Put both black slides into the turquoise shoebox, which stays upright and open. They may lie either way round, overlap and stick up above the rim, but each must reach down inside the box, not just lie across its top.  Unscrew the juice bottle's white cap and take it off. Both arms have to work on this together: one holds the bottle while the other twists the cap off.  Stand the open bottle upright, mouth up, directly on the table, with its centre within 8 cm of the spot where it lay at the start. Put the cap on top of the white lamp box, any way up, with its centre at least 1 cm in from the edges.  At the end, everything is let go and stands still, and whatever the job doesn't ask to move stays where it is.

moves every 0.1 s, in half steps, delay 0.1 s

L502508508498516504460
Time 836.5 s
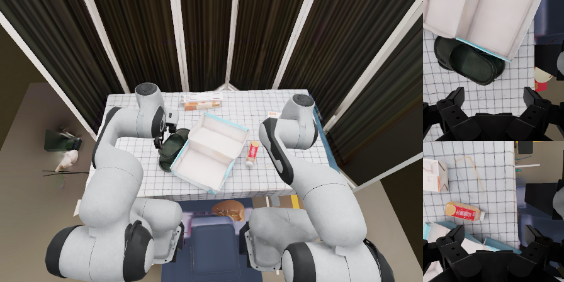C560 R572719366498600498494498400085e564635248 L446718376499600501495501400085e439634258

L503516516496532506460
L505522524496538508460
L503520524496536508464
L501518520496536508473
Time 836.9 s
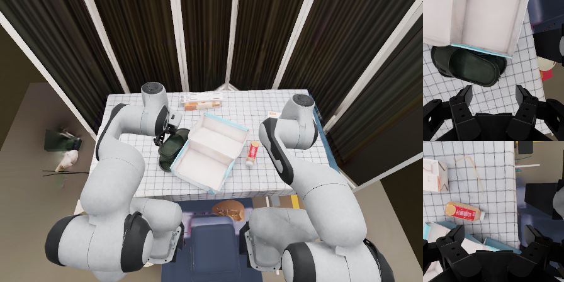C560 R572719366498600498494498400085e564635248 L447722379494600499470497405054e438632264

L501518520494536508482
L501520524496538508491
L503520524496538508500
L503518520496536506500
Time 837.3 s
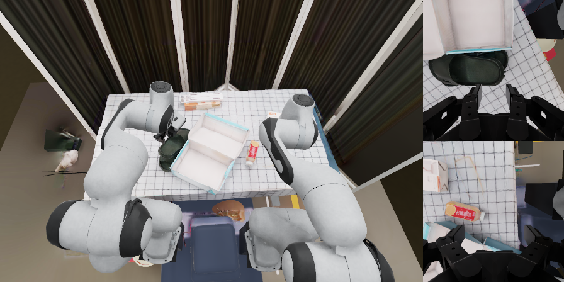C560 R572719366498600498494498400085e564635248 L447726383488599498444491417036e438629271

L501518520494536506500
L501518524496536508500
L503520524496536508500
L505520522496538508500
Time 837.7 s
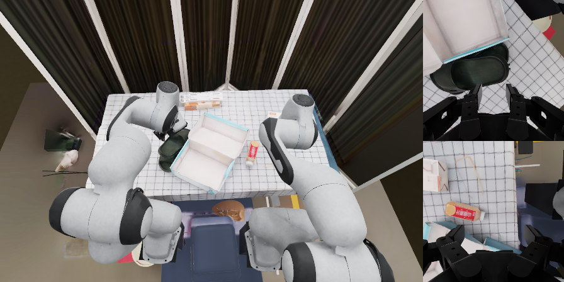C560 R572719366498600498494498400085e564635248 L448730388481598498423484439036e438628278

L501520522496538508500
L501520522496536508500
L503520522496536508500
L503520522496536508500
